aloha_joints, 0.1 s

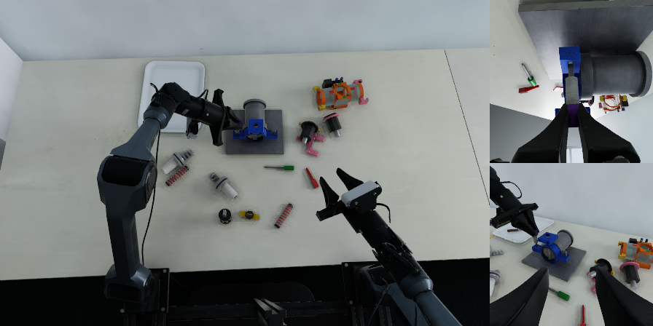R joints 15 47 -6 -33 -28 31, 234 -184 209, 88 41 -23, 42 -91 -2, 43. L joints -13 127 -96 -53 64 -75, 428 42 111, -1 -71 -70, 100 -2 0, 12. Camera -5 42 993, 34 -2 -94, -3 -100 1
[-0.230, 2.221, -1.682, -0.919, 1.114, -1.312, 0.12, 0.264, 0.819, -0.097, -0.575, -0.495, 0.547, 0.43]

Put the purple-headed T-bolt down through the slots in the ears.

[-0.230, 2.233, -1.669, -0.930, 1.099, -1.289, 0.00, 0.264, 0.819, -0.097, -0.575, -0.495, 0.547, 0.42]
